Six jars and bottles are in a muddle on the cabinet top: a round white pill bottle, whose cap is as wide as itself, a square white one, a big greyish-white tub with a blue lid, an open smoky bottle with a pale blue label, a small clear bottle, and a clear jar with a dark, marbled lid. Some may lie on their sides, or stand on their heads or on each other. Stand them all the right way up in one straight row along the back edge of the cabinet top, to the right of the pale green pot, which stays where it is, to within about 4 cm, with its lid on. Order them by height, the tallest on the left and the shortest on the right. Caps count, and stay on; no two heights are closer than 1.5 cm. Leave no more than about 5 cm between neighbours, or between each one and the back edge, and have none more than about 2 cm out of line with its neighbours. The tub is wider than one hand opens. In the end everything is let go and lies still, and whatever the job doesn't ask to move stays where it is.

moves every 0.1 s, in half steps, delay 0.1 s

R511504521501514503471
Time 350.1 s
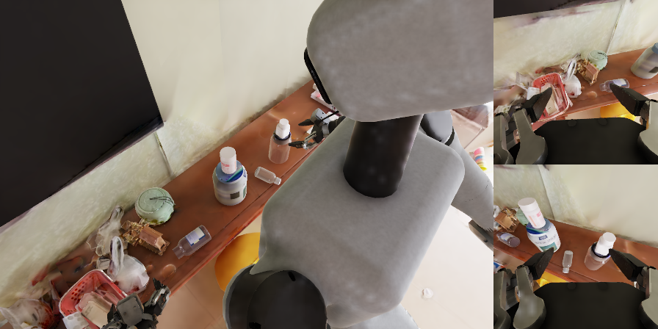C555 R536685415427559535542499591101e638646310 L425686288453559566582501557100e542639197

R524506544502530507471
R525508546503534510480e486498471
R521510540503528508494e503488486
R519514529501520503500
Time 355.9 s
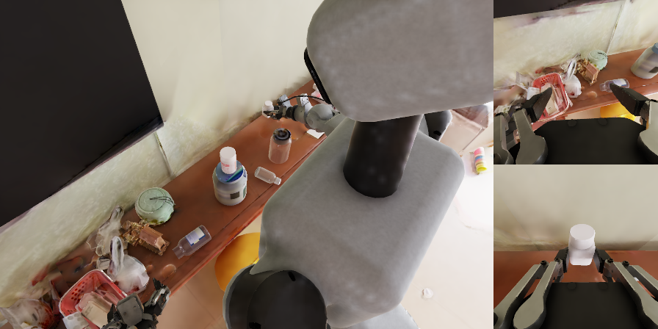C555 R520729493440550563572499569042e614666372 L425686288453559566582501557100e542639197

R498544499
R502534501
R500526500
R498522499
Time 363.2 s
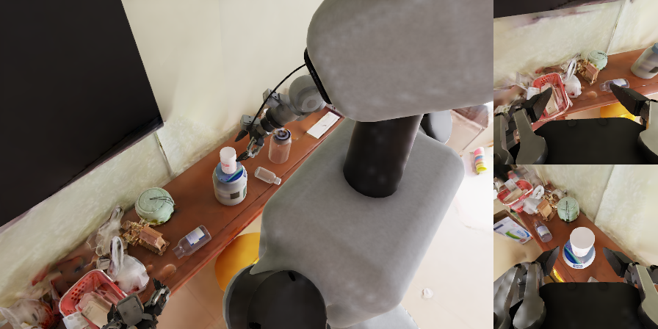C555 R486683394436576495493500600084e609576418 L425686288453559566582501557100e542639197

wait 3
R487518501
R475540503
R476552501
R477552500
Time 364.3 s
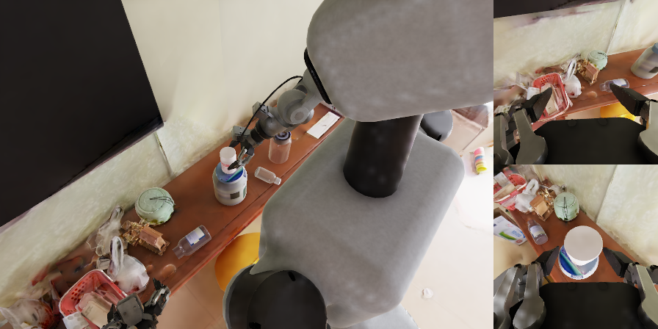C555 R479695394435576495493500600084e591576424 L425686288453559566582501557100e542639197

R496508500501498498460
R499504502501498498460
R500502500500500500460
R499500502500500500460
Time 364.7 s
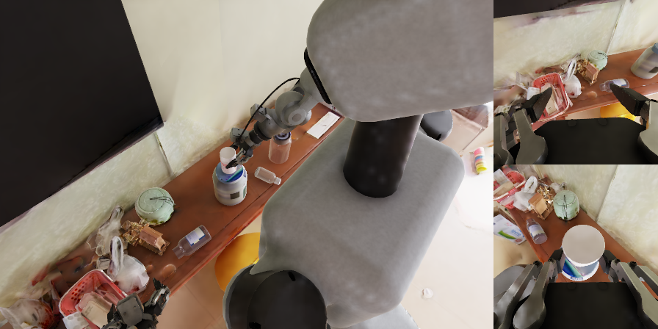C555 R478696394436577495492500600054e589577424 L425686288453559566582501557100e542639197

R500500500500500500460
R500500500500500500460
R500500500500500500460
R503486510500504500490
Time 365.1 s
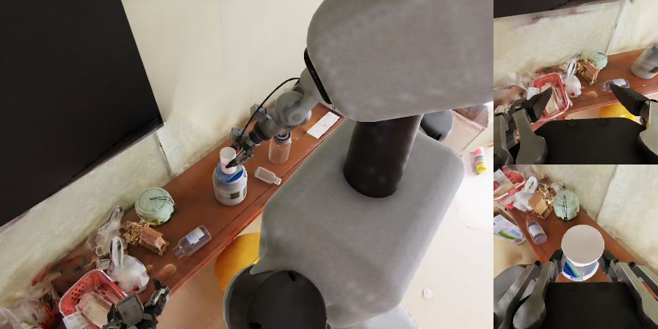C555 R478696394436577495492500600053e589577424 L425686288453559566582501557100e542639197

R507470522500508500490
R514478542500518500490e551508490
R519494557500524500490e551518490
R521508562499524502490
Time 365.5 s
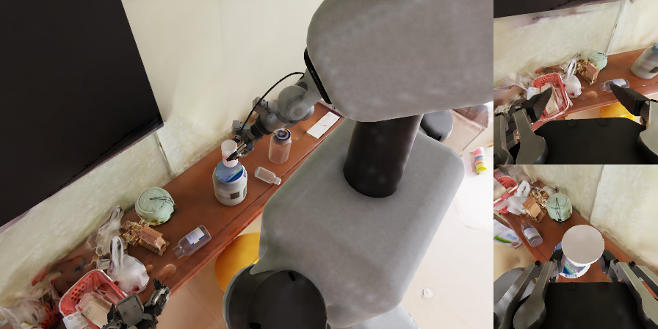C555 R480693400436577501501500600053e595577423 L425686288453559566582501557100e542639197

R521514562499524502490
R524520565500526500490
R524522565500526500490
R524522565500526500490
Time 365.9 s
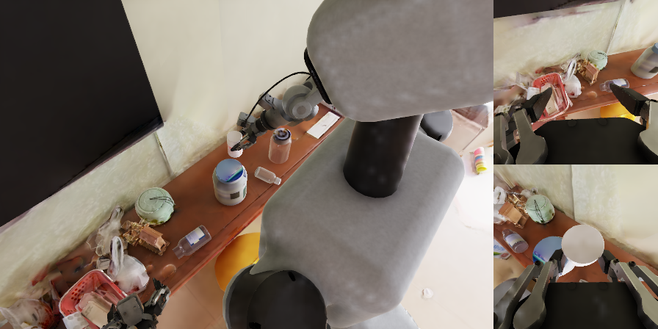C555 R484695413436576512519500598053e602580422 L425686288453559566582501557100e542639197

R524522565500526500490
R525520563500526500490
R522518564500526500490
R522518564500524500490
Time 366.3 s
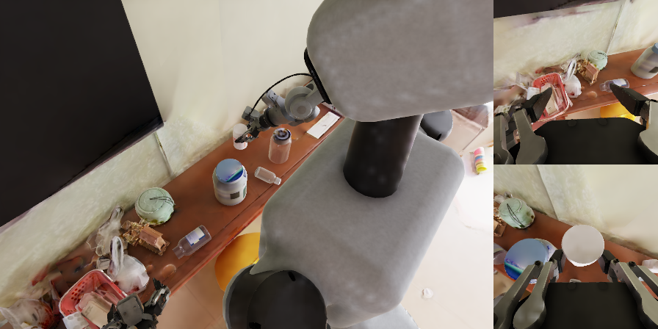C555 R489699426440576524537500593053e603583422 L425686288453559566582501557100e542639197

R521518566500524500490
R523520567500526500490
R523520567500526500490
R522520564500526500490
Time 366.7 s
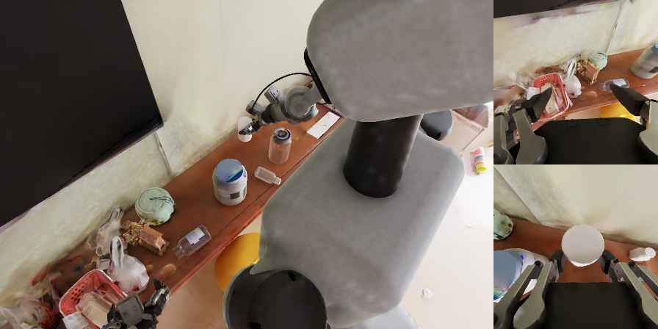C555 R494703439445577534553500585053e603585422 L425686288453559566582501557100e542639197

R520520564500524500490
R520522564501524498490
R521524566503526499490
R518524563502524501490e484520507
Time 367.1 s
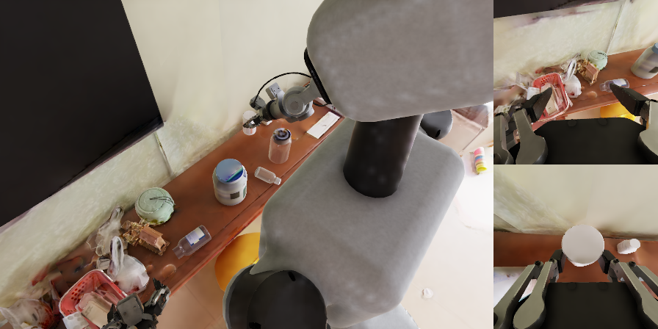C555 R498707452453577543568500573053e600586423 L425686288453559566582501557100e542639197

R522528560500524500490e484520507
R521530562500526500490
R520532559500524500490
R519538557501524498490
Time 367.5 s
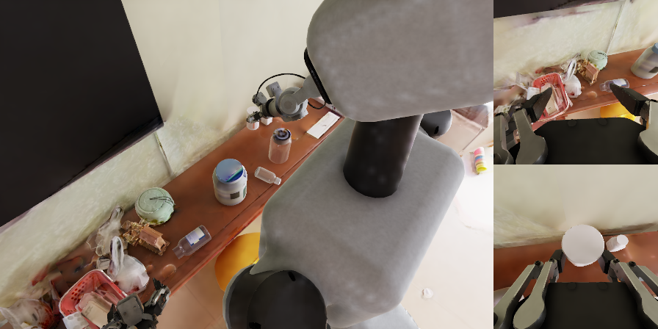C555 R502713464461577551580501560053e595590425 L425686288453559566582501557100e542639197

R521542557503526499490
R515546551502524501490
R518552543500524500490
R511534526501514498490
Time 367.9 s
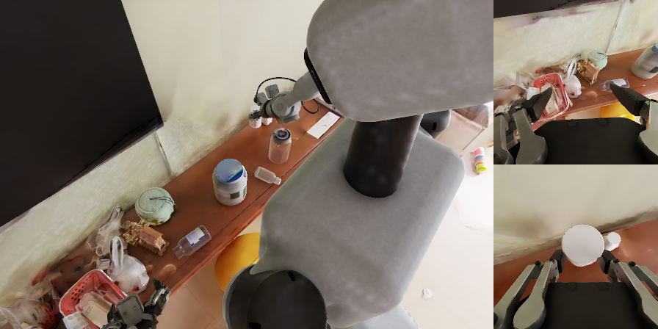C555 R506722475471577557590501544053e587595427 L425686288453559566582501557100e542639197

R506530517501512498490
R505534515500514500490
R502536511502512501490
R505528508502510501490
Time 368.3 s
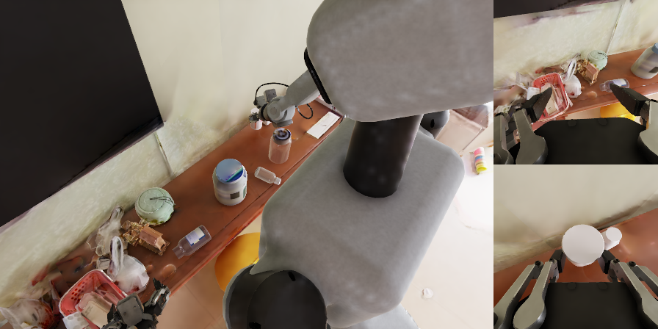C555 R507729478477577560594500535053e581599428 L425686288453559566582501557100e542639197

R503524503500508500490e465506501
R501518503500508500490e463500501
R499514504
R502512505501504498490
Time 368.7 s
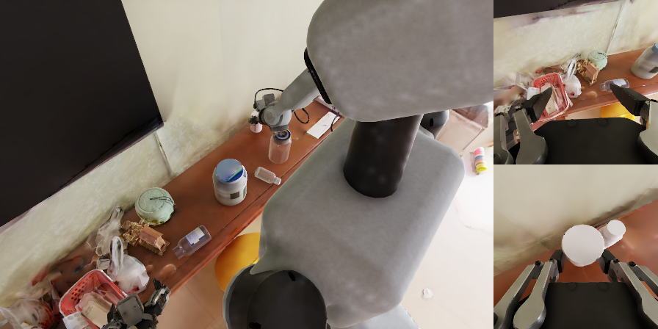C555 R507733479481577561596501529053e575602428 L425686288453559566582501557100e542639197

R506514502501506498490
R499512502
R500514500500504500490e472502500
R502512501e472498500
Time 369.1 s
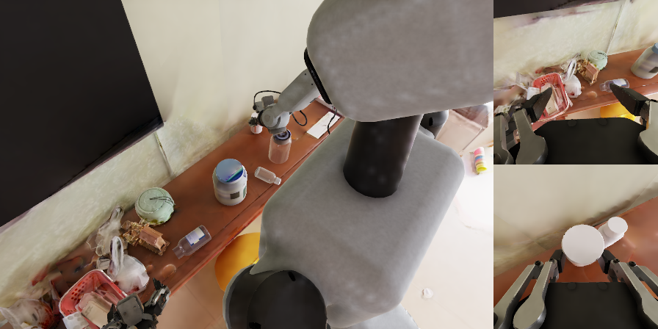C555 R508736479483577562597500526053e572603428 L425686288453559566582501557100e542639197

R499502502
R503500503
R502502501
hold
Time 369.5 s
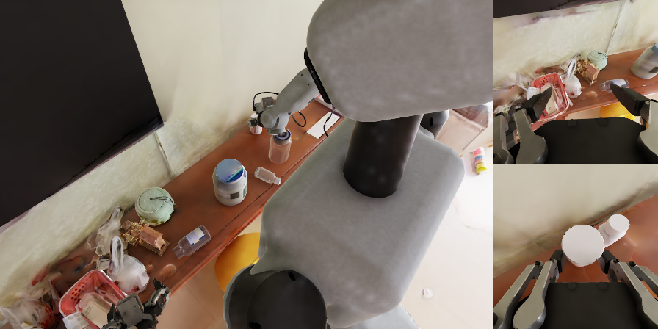C555 R507737479484577562597500526053e569603428 L425686288453559566582501557100e542639197

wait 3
R500500500500502500518
R500500500500502500518
R500500500500500500516
R500500500500500500506
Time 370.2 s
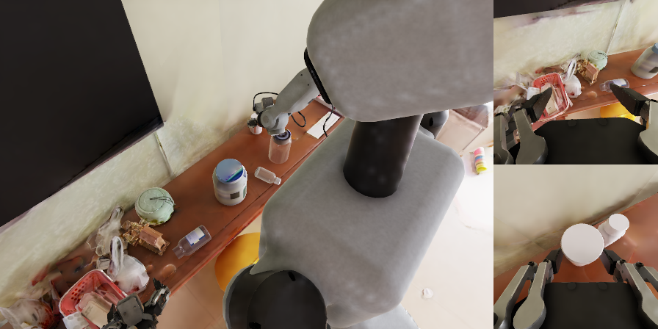C555 R508737479484577562597500525067e569603428 L425686288453559566582501557100e542639197

hold
hold
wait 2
R504478484
R508456469
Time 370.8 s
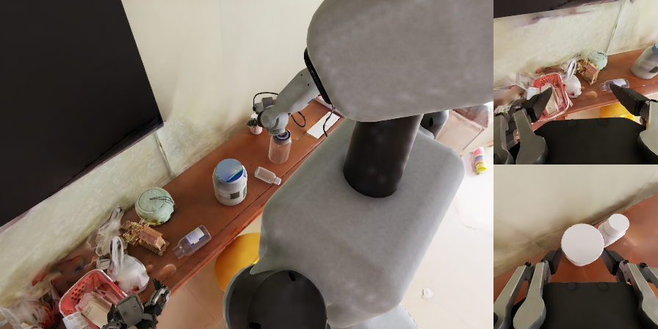C555 R508736479484577562597500525070e570602428 L425686288453559566582501557100e542639197

R508444462501496503500
R509442461504492501500
R511440461506490502507
R506438462506488502507
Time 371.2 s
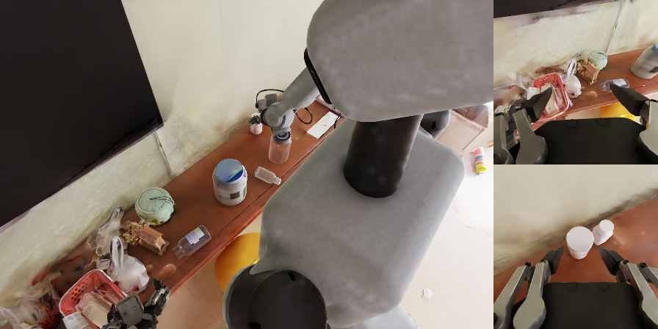C555 R509725473481575564596500528071e576595428 L425686288453559566582501557100e542639197

R512438464506488502505
R509436465505488504500e570476491
R511436466505490504500e578484487
R509436467505490504500
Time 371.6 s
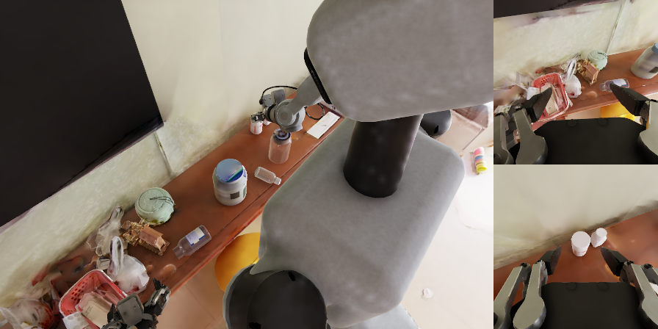C555 R512712467475571566593500537076e587588426 L425686288453559566582501557100e542639197

R503436465505488504500
R509438465506488502500
R511438461506488502500e582496472
R511440459505490504500e590506466
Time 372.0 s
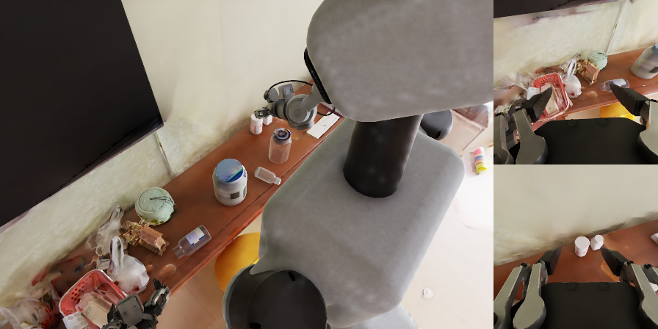C555 R513698461467567567590499545076e601584423 L425686288453559566582501557100e542639197

R512446453504490506500
R511448449505488504500
R516456442503488503500
R516462437504490506500
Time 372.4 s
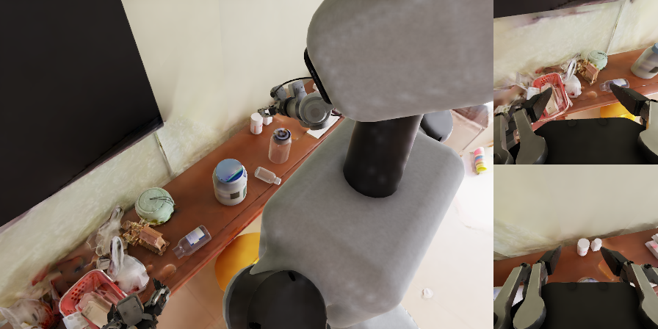C555 R516687452460563567585498552076e620589413 L425686288453559566582501557100e542639197

R515472433503490508500
R515480429502490507500e601604383
R519488430503492508500e568552406
R519498428504488506500
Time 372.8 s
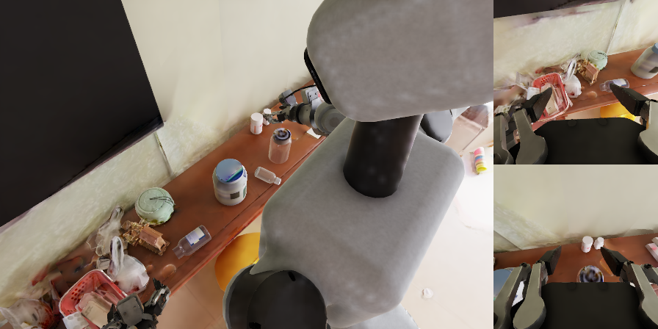C555 R519682440453558566581499558076e642608393 L425686288453559566582501557100e542639197

R523516425503488503500
R523522430503490503500
R520538431500488504500
R522546438500488504500
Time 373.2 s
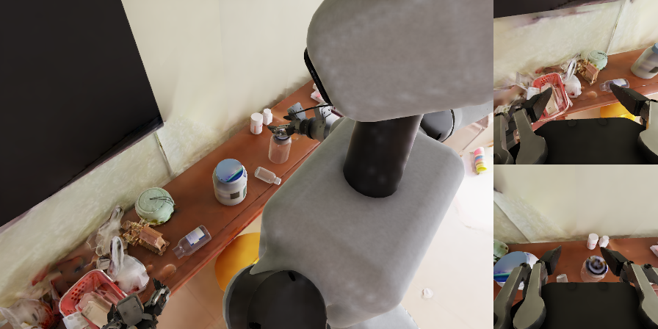C555 R522683426444553564575500566076e649609382 L425686288453559566582501557100e542639197

R523558447503490503500
R521564450503490503500
R519568456501490503500e507526477
R516568463503490503500e509536465
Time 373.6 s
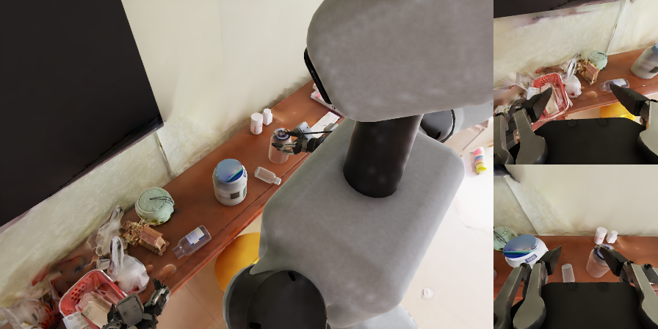C555 R525693415437548561569500572076e651610378 L425686288453559566582501557100e542639197

R514570469503490503500
R513572473503490503500
R511572476505490504500
R513574477505490504500
